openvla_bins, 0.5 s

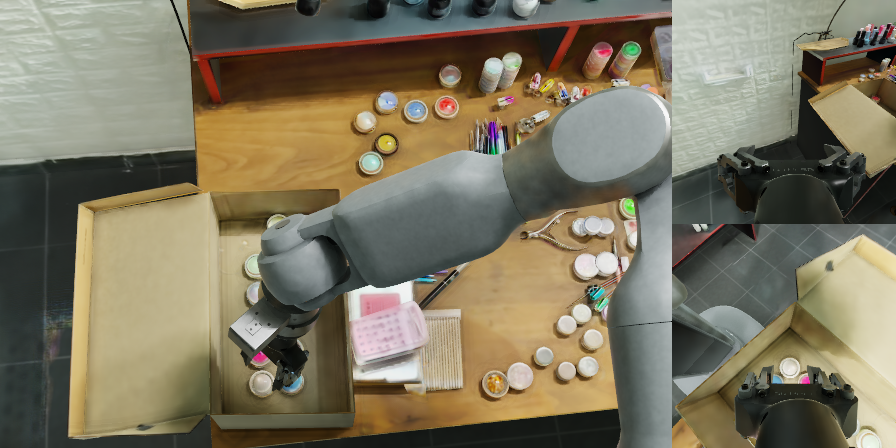R -102 208 1121, -24 56 79, -74 -64 23, 48. L -561 206 917, 23 -54 81, 96 28 -9, 102. Camera 1201, 0 -32 -95

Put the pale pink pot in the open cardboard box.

172 65 84 139 151 160 123 128 128 128 128 128 128 255
